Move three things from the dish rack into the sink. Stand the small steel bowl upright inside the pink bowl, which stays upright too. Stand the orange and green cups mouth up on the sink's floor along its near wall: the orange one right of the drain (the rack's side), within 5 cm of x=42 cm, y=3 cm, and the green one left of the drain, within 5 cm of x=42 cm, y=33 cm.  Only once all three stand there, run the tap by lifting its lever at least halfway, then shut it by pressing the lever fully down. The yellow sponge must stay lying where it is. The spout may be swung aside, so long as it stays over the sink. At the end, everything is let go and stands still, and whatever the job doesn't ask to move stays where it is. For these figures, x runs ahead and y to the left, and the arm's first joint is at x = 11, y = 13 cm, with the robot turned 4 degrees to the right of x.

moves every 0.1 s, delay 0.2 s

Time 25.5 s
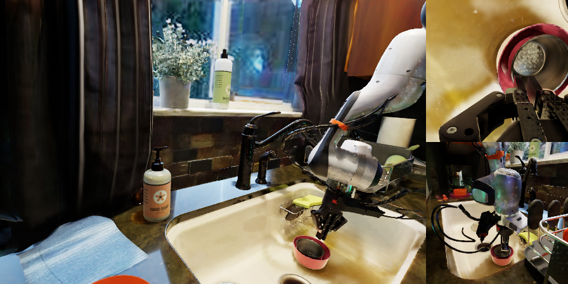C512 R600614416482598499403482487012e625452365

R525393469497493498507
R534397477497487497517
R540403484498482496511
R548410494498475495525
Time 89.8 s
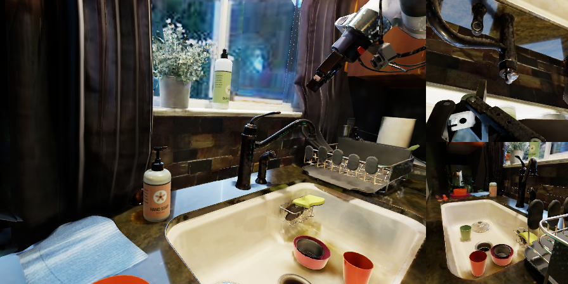C512 R567494414451582529449500414088e680438308

hold
hold
hold
hold
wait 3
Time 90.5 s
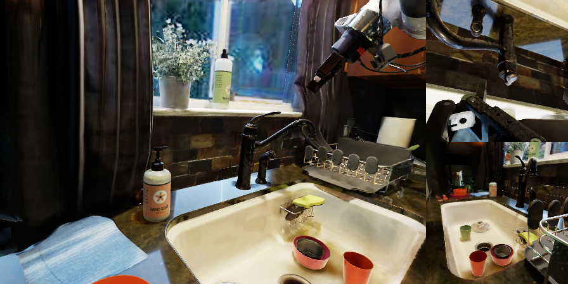C512 R567495413452583529449500414088e680438308

hold
hold
hold
hold
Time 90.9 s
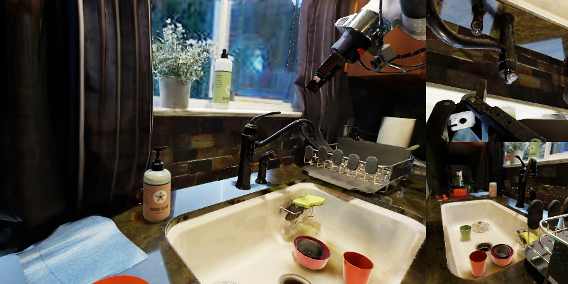C512 R567495413451582530449501414088e680438308

hold
hold
hold
hold
